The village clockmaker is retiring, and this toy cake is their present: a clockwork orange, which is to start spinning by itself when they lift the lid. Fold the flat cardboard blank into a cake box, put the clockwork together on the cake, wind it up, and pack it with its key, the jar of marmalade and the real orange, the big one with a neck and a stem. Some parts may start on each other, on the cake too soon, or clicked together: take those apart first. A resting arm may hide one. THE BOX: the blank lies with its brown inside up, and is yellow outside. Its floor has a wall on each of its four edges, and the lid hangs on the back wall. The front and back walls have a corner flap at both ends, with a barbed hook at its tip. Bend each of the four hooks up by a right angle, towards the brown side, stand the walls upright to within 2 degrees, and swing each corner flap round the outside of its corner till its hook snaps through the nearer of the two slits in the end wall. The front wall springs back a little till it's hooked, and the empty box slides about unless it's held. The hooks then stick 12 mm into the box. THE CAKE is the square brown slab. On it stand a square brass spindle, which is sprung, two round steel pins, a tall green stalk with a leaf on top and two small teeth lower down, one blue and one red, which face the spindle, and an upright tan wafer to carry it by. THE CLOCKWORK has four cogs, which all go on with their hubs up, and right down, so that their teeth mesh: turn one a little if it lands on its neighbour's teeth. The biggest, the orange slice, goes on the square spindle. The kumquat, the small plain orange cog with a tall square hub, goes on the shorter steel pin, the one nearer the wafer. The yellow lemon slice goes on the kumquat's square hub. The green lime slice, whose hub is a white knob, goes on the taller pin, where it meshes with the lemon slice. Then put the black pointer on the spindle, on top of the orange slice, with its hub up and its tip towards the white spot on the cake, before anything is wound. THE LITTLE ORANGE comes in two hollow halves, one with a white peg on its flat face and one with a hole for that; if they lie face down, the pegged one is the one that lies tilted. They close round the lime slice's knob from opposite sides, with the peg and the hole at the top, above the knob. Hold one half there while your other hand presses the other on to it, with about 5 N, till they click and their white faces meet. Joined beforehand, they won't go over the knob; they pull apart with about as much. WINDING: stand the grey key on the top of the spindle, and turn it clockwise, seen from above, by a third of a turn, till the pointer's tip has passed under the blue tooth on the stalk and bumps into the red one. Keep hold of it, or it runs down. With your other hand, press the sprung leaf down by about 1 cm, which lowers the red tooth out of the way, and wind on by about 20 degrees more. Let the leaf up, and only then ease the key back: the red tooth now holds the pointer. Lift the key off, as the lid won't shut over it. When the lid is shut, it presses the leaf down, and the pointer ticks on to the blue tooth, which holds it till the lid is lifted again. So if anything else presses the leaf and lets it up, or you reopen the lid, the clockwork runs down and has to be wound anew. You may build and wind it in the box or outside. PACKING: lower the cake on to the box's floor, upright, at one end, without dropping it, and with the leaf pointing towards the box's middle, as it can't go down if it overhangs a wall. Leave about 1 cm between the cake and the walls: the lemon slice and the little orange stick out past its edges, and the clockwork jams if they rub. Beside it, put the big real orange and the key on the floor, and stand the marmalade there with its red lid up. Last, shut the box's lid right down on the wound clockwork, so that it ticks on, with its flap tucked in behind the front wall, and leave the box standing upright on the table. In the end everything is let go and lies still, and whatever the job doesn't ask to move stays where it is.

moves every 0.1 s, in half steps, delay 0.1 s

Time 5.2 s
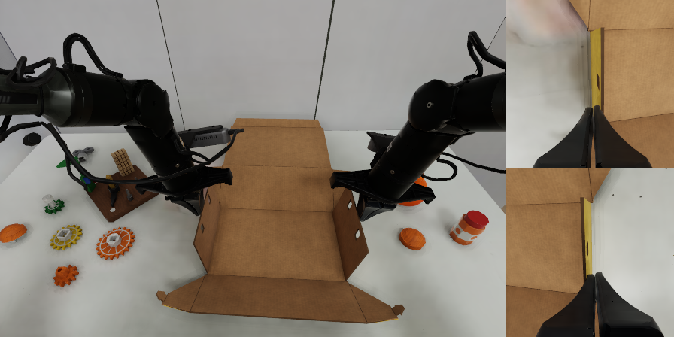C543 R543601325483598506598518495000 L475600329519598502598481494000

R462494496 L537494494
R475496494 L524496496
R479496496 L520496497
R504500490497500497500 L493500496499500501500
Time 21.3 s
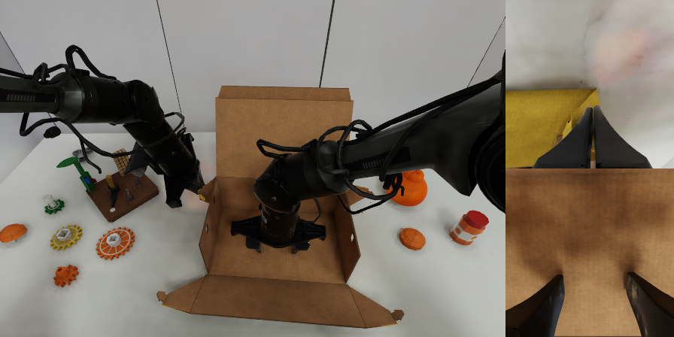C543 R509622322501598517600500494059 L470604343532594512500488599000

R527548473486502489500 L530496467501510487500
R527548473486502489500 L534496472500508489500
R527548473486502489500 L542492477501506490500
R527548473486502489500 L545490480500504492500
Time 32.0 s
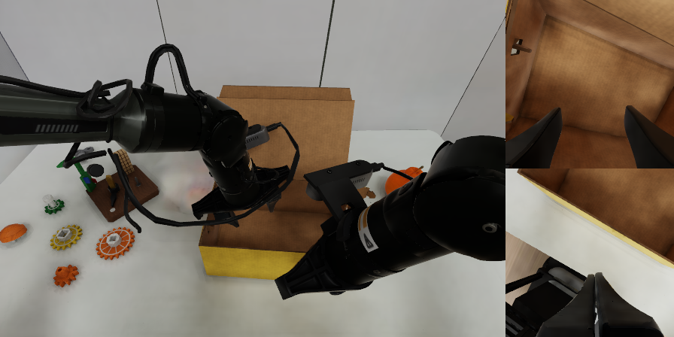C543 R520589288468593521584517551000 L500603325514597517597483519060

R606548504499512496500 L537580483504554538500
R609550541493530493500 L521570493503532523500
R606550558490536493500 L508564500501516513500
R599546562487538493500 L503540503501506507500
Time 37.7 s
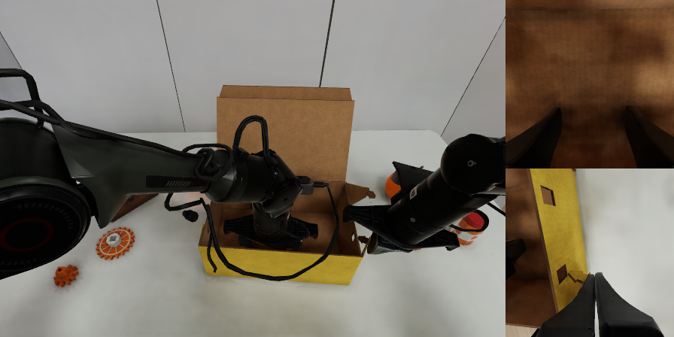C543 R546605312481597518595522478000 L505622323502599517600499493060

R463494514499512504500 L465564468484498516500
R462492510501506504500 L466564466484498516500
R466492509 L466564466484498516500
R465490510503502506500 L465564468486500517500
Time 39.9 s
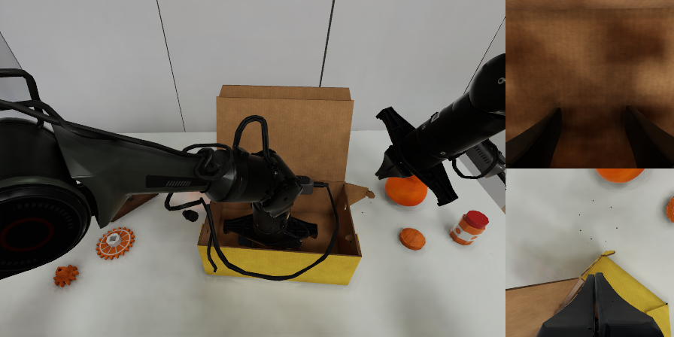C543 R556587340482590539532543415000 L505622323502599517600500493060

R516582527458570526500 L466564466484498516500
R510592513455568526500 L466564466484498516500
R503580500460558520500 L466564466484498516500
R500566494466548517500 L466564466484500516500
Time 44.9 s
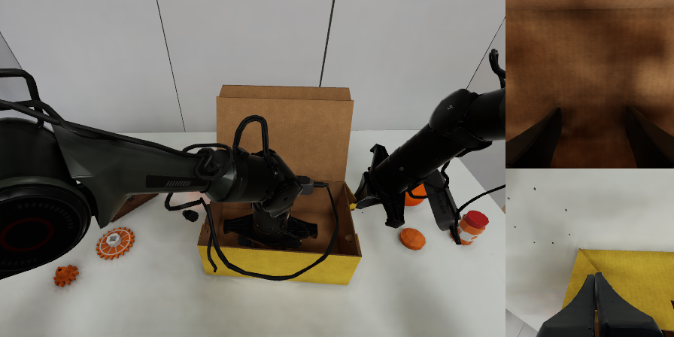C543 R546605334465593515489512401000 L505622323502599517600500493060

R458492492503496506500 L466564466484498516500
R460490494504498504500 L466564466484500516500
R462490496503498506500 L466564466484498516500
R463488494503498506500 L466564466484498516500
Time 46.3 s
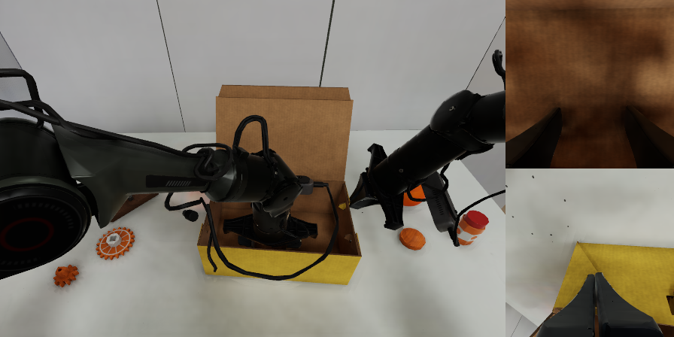C543 R546601335466592520498521402000 L505622323502599517600500493060

R537390562564436462500 L466564466484498516500
R535386564562436457500 L466564466484500516500
R537384562561436453500 L466564466484500516500
R535382564559438449500 L467564465484500516500
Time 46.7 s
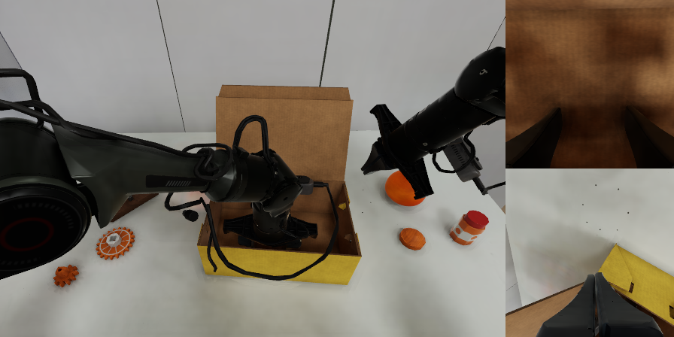C543 R552584345474588539537546420000 L505622323502599517600500493060

R534382565558440445500 L466564466484498516500
R523382568555440442500 L466564466484498516500
R513380572554440441500 L466564466486498514500
R485390575549436439500 L466564466484500516500
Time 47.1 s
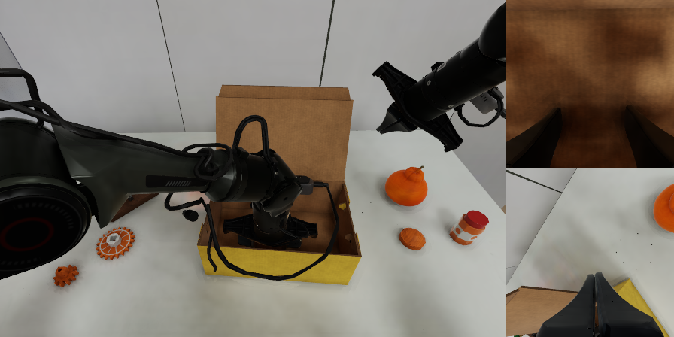C543 R556567356483581556573549452000 L505622323502599517600500493060

R462404575545434441500 L466564466484500516500
R432440568535430439500 L466564466484500516500
R414470561530428439500 L466564466484498516500
R403490552524430439500 L466564466484498516500
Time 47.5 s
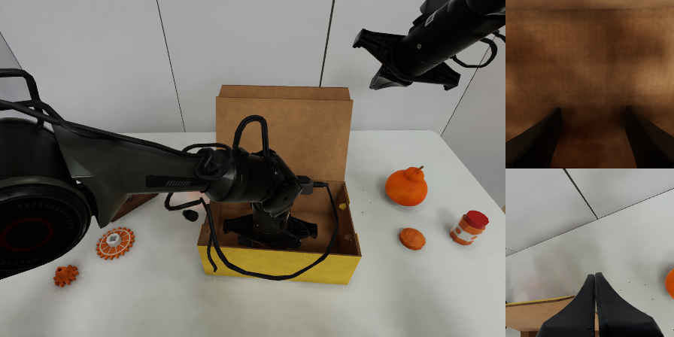C543 R548556367484573566596528493000 L505622323502599517600500493060

R401496548524432442500 L466564466484498516500
R427510537520452458500 L466564466484500516500
R452522526514468472500 L466564466486500514500
R477516517510484487500 L466564466484500516500
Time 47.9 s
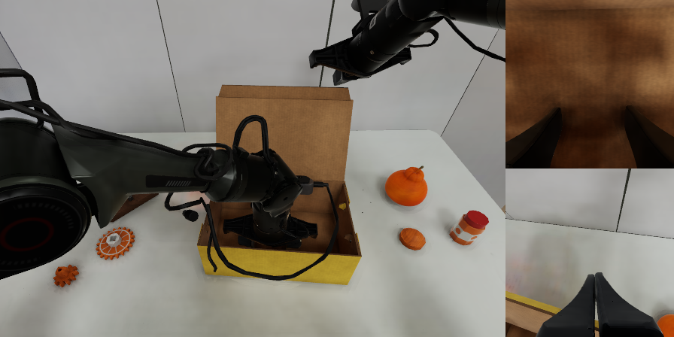C543 R535559372482573566597503523000 L505622323502599517600500493060

R489504511508492494500 L466564466484498516500
R493496507508496497500 L466564466484498516500
R494494506507496499500 L466564466486498514500
R494496503506496500500 L466564466484500516500
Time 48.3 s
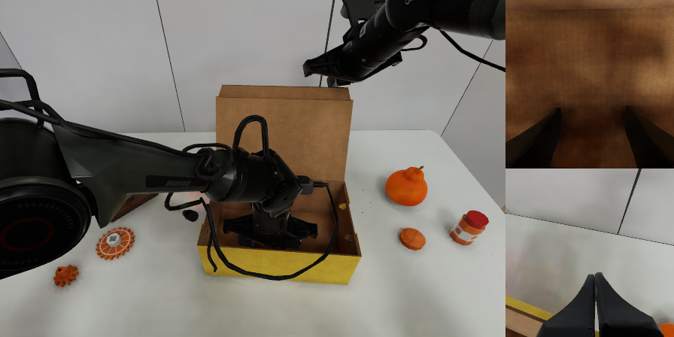C543 R535560373482572567597501525000 L505622323502599517600500493060

R494494503506496500500 L466564466484500516500
R494494503 L466564466484500516500
R494494503 L466564466484498516500
R494494503 L466564466486498514500
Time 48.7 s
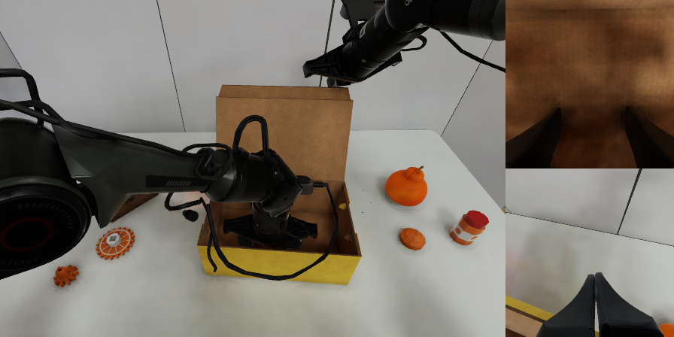C543 R535561373482572567597500526000 L505622323502599517600500493060

R494494503 L466564466484498516500
R494492503 L466564466484500516500
R494492503 L466564466484500516500
R494492503 L466564466484500516500
R494492503 L466564466484498516500
R494492503 L466564466484498516500
R494492503 L466564466484498516500
R496494501 L466564466484500516500
R497494500 L466564466484500516500
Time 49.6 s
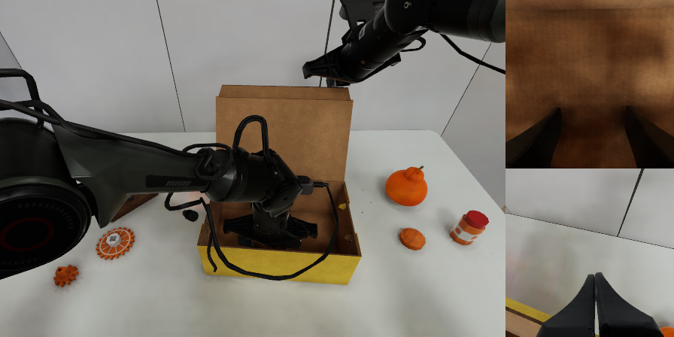C543 R535560374482571568596500527000 L505622323502599517600500493060

R497494500 L466564466484500516500
R499494499 L466564466486498514500
R499494499 L466564466486498514500
R499496499 L467564465484498516500
R497494500 L466564466484500516500
R499494499 L466564466484500516500
R499494499 L466564466484500516500
R494498489 L466564466484498516500
R491502477 L466564466486498514500
R491504460497500500500 L466564466484498516500
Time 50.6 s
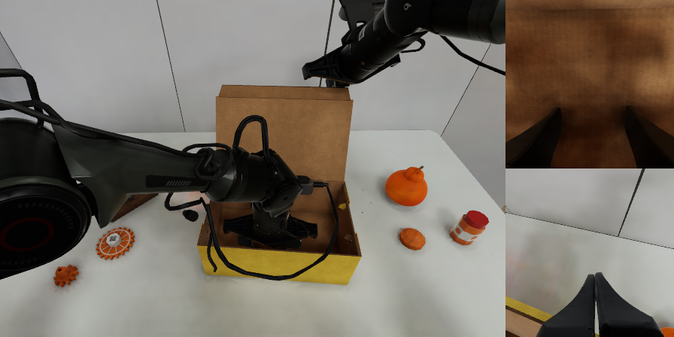C543 R534561373481571568596500527000 L505622323502599517600500493060

R491508446493500499500 L466564466484498516500
R496514445492500497500 L466564466484500516500
R497516449492500497500 L466564466484500516500
R500520458492502497500 L466564466484498516500
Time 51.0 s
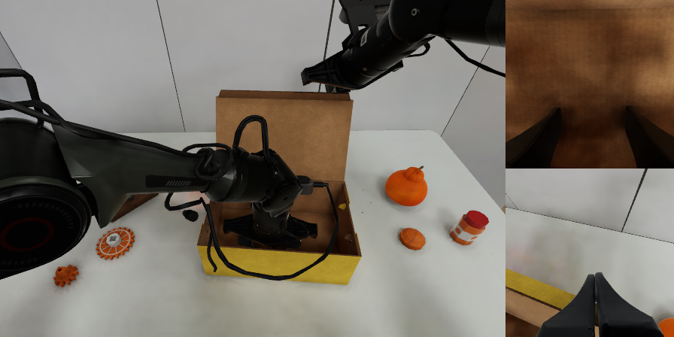C543 R533560366480571567596500528000 L505622323502599517600500493060

R501522465494502497500 L466564466484498516500
R501522470494502497500 L466564466484498516500
R501522476 L466564466484500516500
R501522479 L466564466484500516500
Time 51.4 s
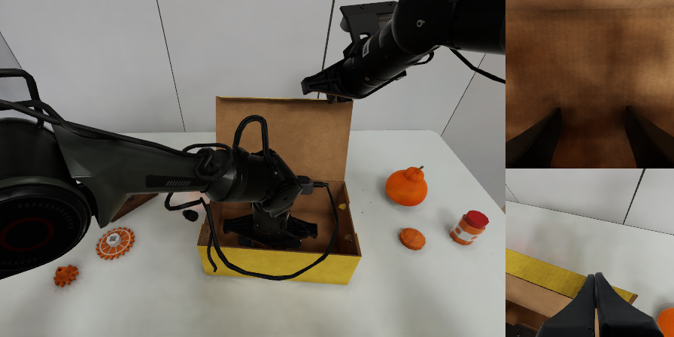C543 R533562362481572567596500527000 L505622323502599517600500493060

R503522480 L466564466484498516500
R501522482494500497500 L466564466484498516500
R501524484493500496500 L466564466484498516500
R500498489497500497500 L466564466484498516500
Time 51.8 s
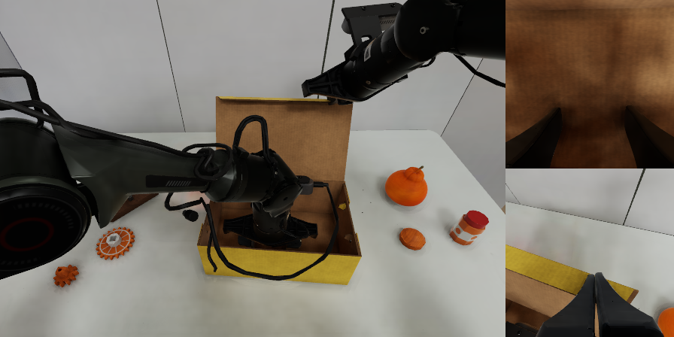C543 R533562361481571568596500527000 L505622323502599517600500493060

R500470494500500500500 L466564466484500516500
R544466507497516503534 L482528484493500507500
R589464524496530504534 L496492501501500499500
R625476531494542506540 L494484500
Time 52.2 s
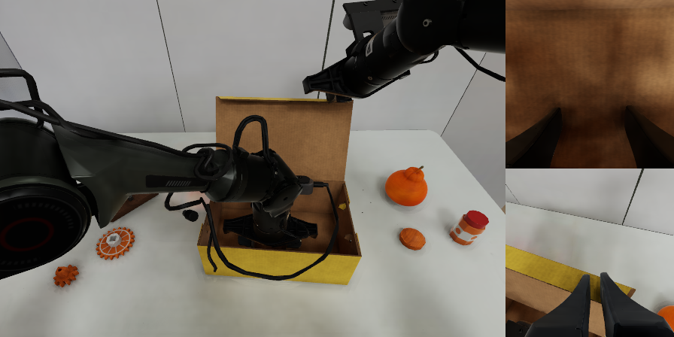C543 R537559362484571568597500523028 L505622323502599517600500493060

R641490531490546507536 L493476496
R633528514480544506524 L490454496
R624560503470542504509 L490434496
R606594487462538504500 L480422497503500497492
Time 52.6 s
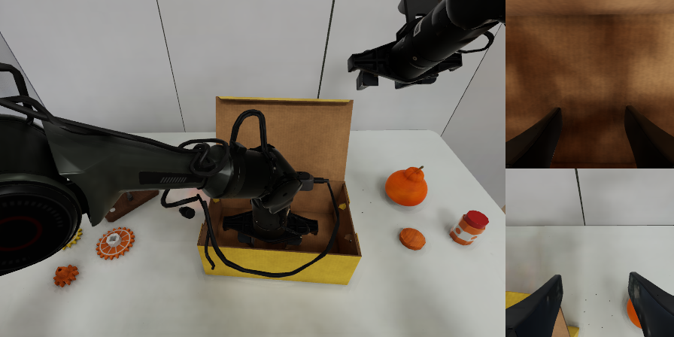C543 R559560366498575566600503499063 L504617324502598518600499493060

R596610477458536506500 L475414500508502494492
R583618470456534507500 L456400504516502490483
R578624462453534507500 L441394509520502489487
R572624459453532507500 L424390517525502489494
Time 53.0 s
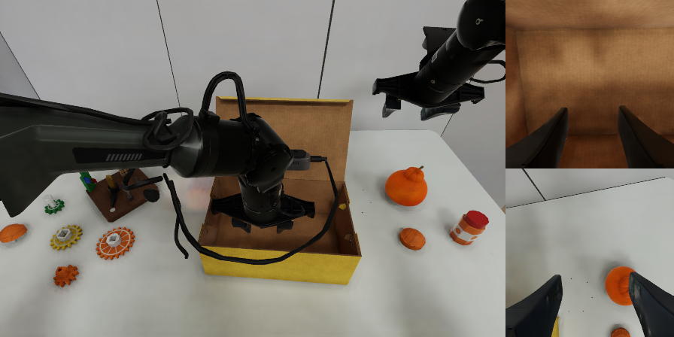C543 R573577363506588548598503481063 L500601323506597524600496492041

R568620457453532507500 L415390523530500487500
R555598465462526507500 L400428527525496494500
R544578470469522506500 L388464530518492501500
R528542483483516503500 L410522523507496510500
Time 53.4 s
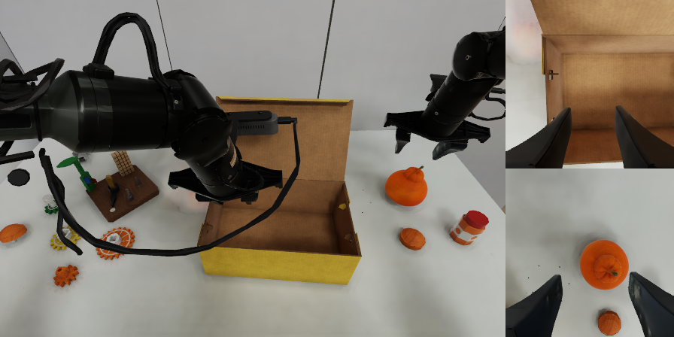C543 R582594357509596526594501467063 L486587327510592538599492493041

R514516491492510503500 L435562514499500516500
R507502496496506501500 L467572507496502513500
R504500496 L486572503497504508500
R504500496 L493548501
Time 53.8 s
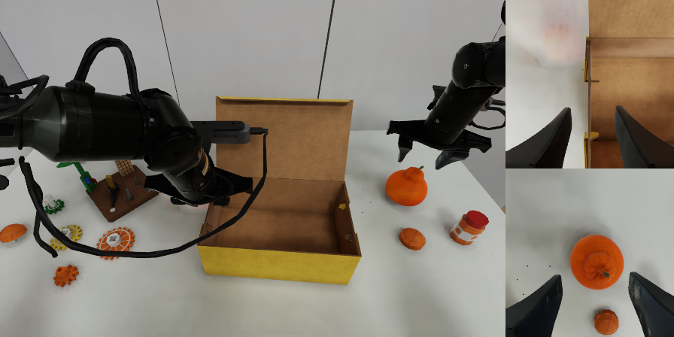C543 R583596356509597524594500465063 L478597329504593537600499493041

R504502496 L493526501
R504502496 L493510501
R504502496 L493506501
R504502496 L492506500
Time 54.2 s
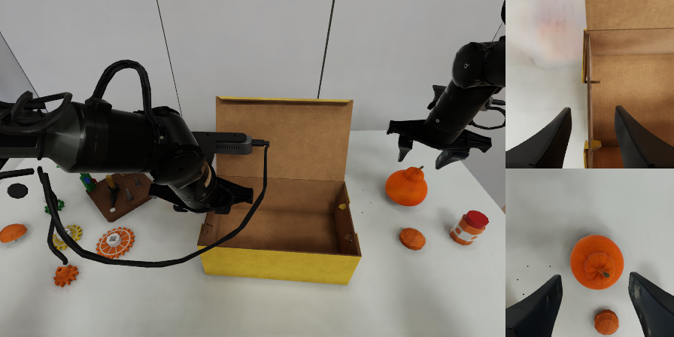C543 R583596356509597524594500465063 L478599329504593537600499492041

R504502496 L493506499
R504502496 L493506499
R504502496 L492506500
R504500496 L493506499
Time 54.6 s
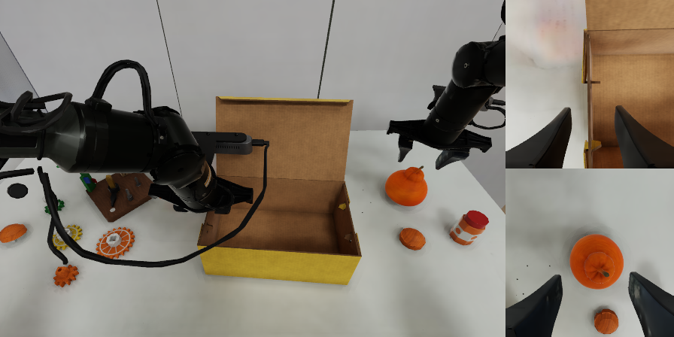C543 R583596356509597524593500464063 L478599329504593537600499492041

R504502496 L493506499
R504502496 L493506499
R504500496 L493506499
R504502496 L493506499
R504502496 L494506500
R504502496 L496504501
R504502496
R504502496
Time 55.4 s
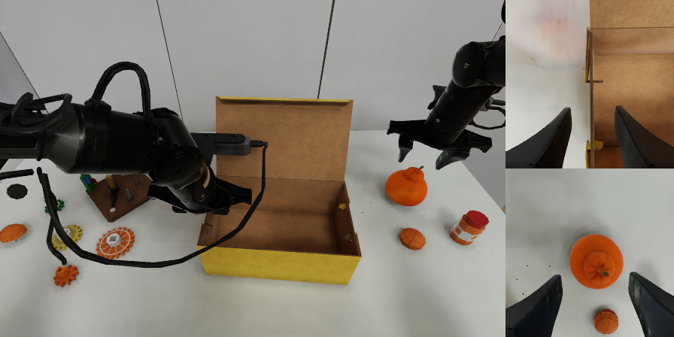C543 R584596356509597523593500464064 L477600329503593537600499493041

hold
hold
hold
hold
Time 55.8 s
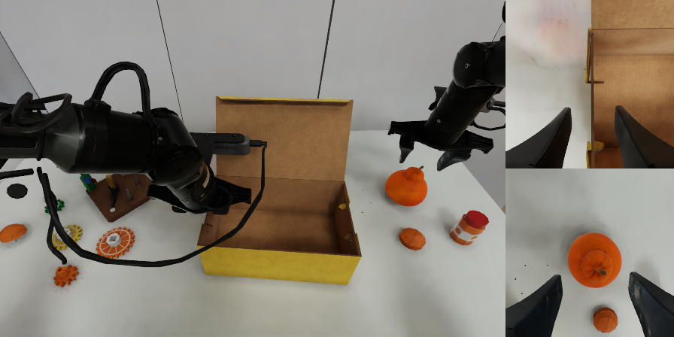C543 R584596356509597522593500463064 L477600329503593537600499493041

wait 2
L500504500
L499508501
L499508501500498500460
L500504500500498500460
L500500500500498500474
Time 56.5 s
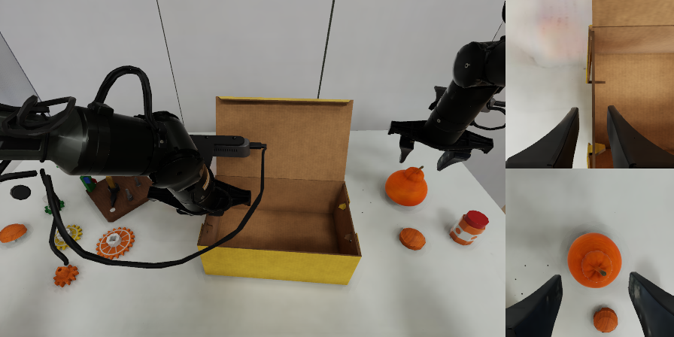C543 R584596356509597522593500463064 L477601329503593537600499493007

L500500500500500500494
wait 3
L494498511
L489496520
L479496544500498500499
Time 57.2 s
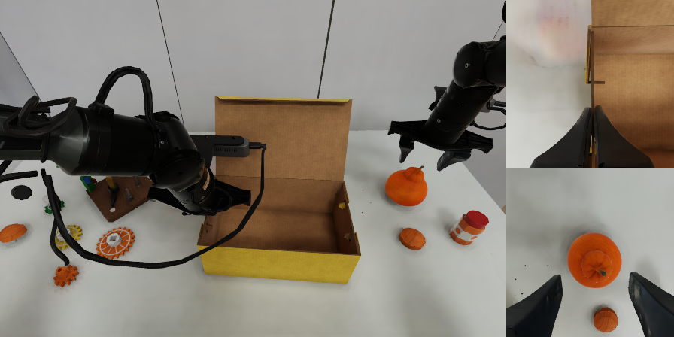C543 R584596356509597522593500463064 L476601330503593537600499493003

L468496564
L462494575500494500499
L461494576500494500499
L470498561
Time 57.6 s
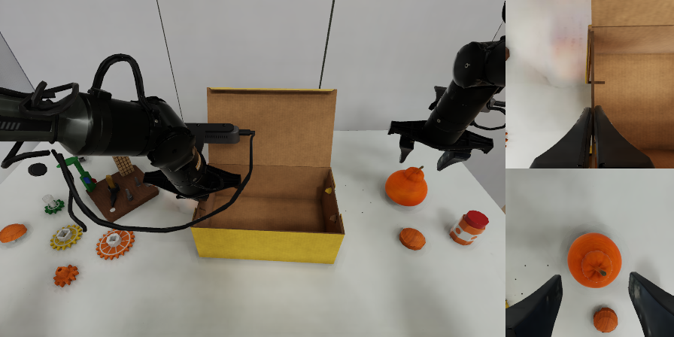C543 R584596356509597522593500463064 L471601341502593537600499496002

L479498544
L490498521
L497498508
L500498500497500500529
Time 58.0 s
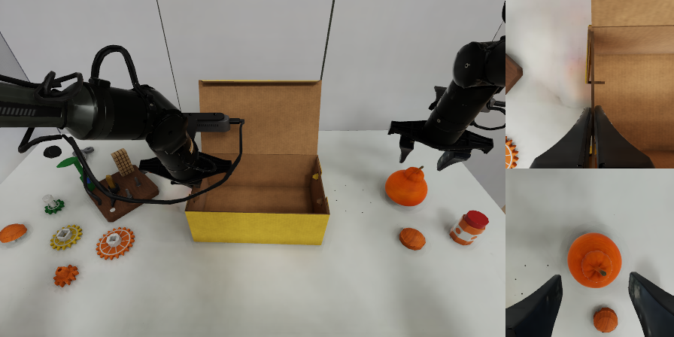C543 R584596356509597522593500463064 L468601347502593538600499497003

L500498500497500500529
L501498499497500500520
L501494499
L503494500
